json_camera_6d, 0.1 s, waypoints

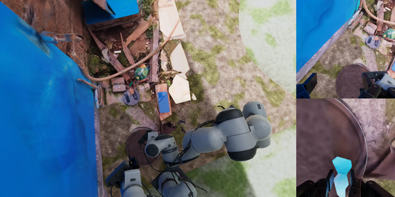R 44 325 1279, 6 13 99, 70 -71 5, 36. L -128 331 891, -31 -24 92, 73 -68 7, 88. Camera 1429, 0 -13 -99
{"right": {"position": [0.044, 0.325, 1.279], "rotation": [-0.713, -0.689, 0.133, 0.699, -0.714, 0.047], "gripper": 0.036}, "left": {"position": [-0.128, 0.331, 0.891], "rotation": [-0.615, -0.689, -0.384, 0.726, -0.684, 0.065], "gripper": 0.088}}

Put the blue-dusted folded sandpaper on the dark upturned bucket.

{"right": {"position": [0.028, 0.323, 1.298], "rotation": [-0.700, -0.706, 0.112, 0.713, -0.701, 0.037], "gripper": 0.000}, "left": {"position": [-0.128, 0.331, 0.891], "rotation": [-0.615, -0.689, -0.384, 0.726, -0.684, 0.065], "gripper": 0.088}}
